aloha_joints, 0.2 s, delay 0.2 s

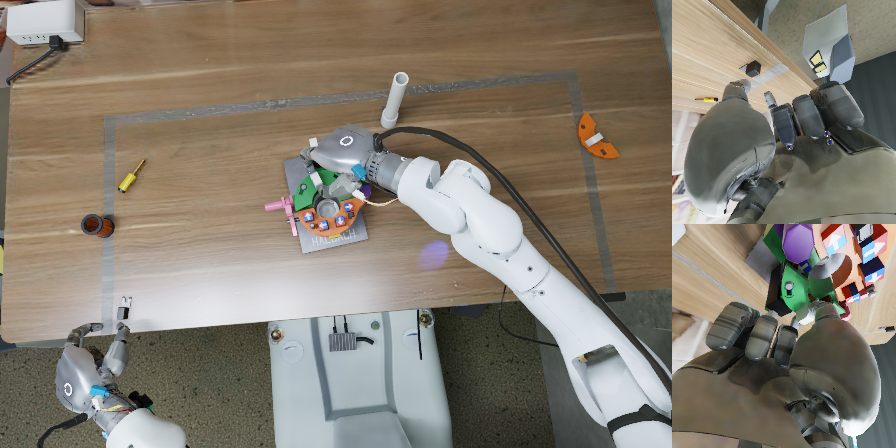R joints -27 -33 -41 -101 -36 -2 39, 553 40 129, -5 26 -96, -94 -33 -4, 24, tips -54 -144 235, -53 -176 234, -27 -142 136, -6 -143 132, 16 -145 128. L joints 101 17 -6 -138 31 63 18, 329 463 58, 50 -2 -87, 9 100 3, 27, tips -48 151 226, -47 186 226, -21 153 128, -1 156 123, 20 157 118. Camera 347 29 888, 16 -2 -99, -11 -99 0
[1.757, 0.296, -0.108, -2.416, 0.547, 1.098, 0.311, 0.29, -0.048, 0.151, 0.226, -0.047, 0.186, 0.226, -0.021, 0.153, 0.128, -0.001, 0.156, 0.123, 0.020, 0.157, 0.118, -0.476, -0.568, -0.710, -1.756, -0.621, -0.035, 0.689, 0.25, -0.054, -0.144, 0.235, -0.053, -0.176, 0.234, -0.027, -0.142, 0.136, -0.006, -0.143, 0.132, 0.016, -0.145, 0.128]

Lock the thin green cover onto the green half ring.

[1.757, 0.296, -0.108, -2.416, 0.547, 1.098, 0.312, 0.31, -0.048, 0.151, 0.226, -0.047, 0.185, 0.226, -0.021, 0.153, 0.128, -0.001, 0.156, 0.123, 0.020, 0.157, 0.118, -0.484, -0.567, -0.712, -1.755, -0.629, -0.045, 0.680, 0.11, -0.054, -0.144, 0.235, -0.053, -0.176, 0.234, -0.027, -0.142, 0.136, -0.006, -0.143, 0.132, 0.016, -0.145, 0.128]
